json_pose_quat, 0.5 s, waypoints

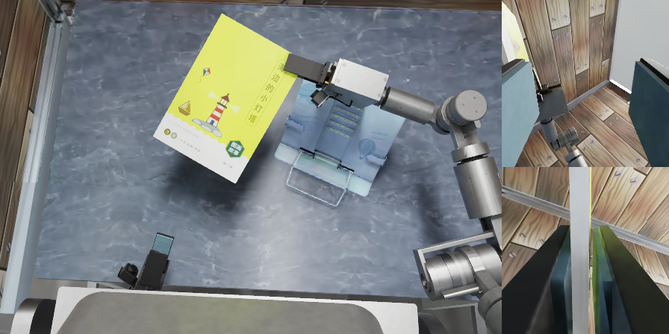R 499 -62 250, 28 95 9, -37 2 93, 7. L 178 146 177, 72 -30 63, -66 -2 75, 46. Camera 62 -11 957, 33 2 -94, 5 -100 0
{"right": {"position": [0.499, -0.062, 0.250], "rotation": [0.239, -0.028, 0.673, 0.699], "gripper": 0.007}, "left": {"position": [0.178, 0.146, 0.177], "rotation": [0.673, 0.389, 0.190, 0.600], "gripper": 0.046}}

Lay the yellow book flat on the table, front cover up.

{"right": {"gripper": 0.000}, "left": {"position": [0.304, 0.116, 0.169], "rotation": [0.669, 0.521, 0.249, 0.467]}}
